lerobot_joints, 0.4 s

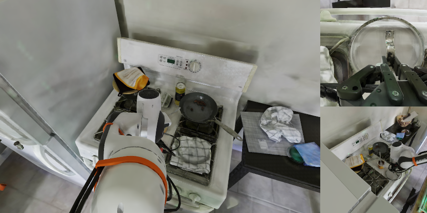R joints 11 1 6 -130 2 123 18, 463 144 57, -14 0 -99, 6 100 0, 16. Camera 152 -8 816, 59 18 -79, 29 -96 0
{"j1.pos": 10.6, "j2.pos": 0.8, "j3.pos": 5.5, "j4.pos": -129.5, "j5.pos": 2.1, "j6.pos": 122.7, "j7.pos": 17.9, "grip.pos": 19}

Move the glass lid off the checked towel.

{"j1.pos": 10.6, "j2.pos": 1.0, "j3.pos": 5.6, "j4.pos": -130.5, "j5.pos": 2.3, "j6.pos": 124.9, "j7.pos": 17.6, "grip.pos": 52}
